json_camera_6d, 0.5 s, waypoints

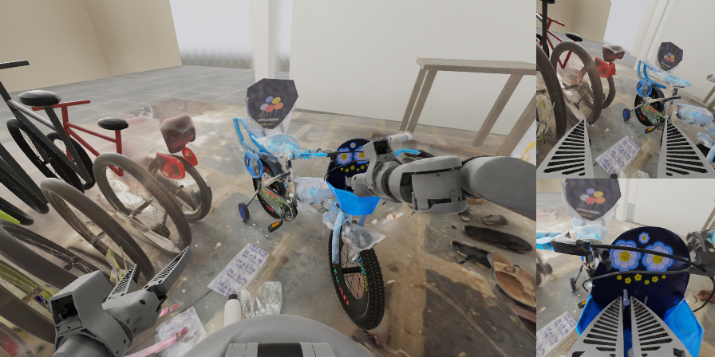R 262 5 677, -1 0 100, 99 -15 0, 10. L -241 187 491, -2 -26 97, 94 -33 -7, 119. Base. Camera 997, 0 -83 -56
{"right": {"position": [0.262, 0.005, 0.677], "rotation": [-0.155, -0.988, -0.006, 0.988, -0.155, 0.005], "gripper": 0.010}, "left": {"position": [-0.241, 0.187, 0.491], "rotation": [-0.338, -0.908, -0.246, 0.941, -0.331, -0.072], "gripper": 0.119}, "base": [0.000, 0.000, 0.000]}

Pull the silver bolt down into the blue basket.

{"right": {"position": [0.263, 0.005, 0.668], "rotation": [-0.153, -0.988, -0.011, 0.988, -0.153, 0.003], "gripper": 0.006}, "left": {"position": [-0.241, 0.187, 0.491], "rotation": [-0.338, -0.908, -0.246, 0.941, -0.331, -0.072], "gripper": 0.119}, "base": [0.000, 0.000, 0.000]}
